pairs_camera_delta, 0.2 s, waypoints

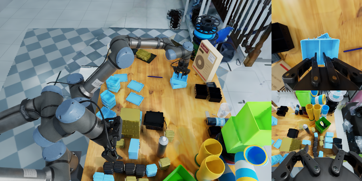R -59 236 755, 48 58 66, -2 76 -65, 88. L 366 -117 1510, 0 64 77, -95 -24 20, 25. Camera 1159, 0 -64 -77

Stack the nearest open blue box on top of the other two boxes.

L: position x=+0 y=-7 z=-9 rotation rx=+0.0 ry=+0.0 rz=-0.1 grip=-1
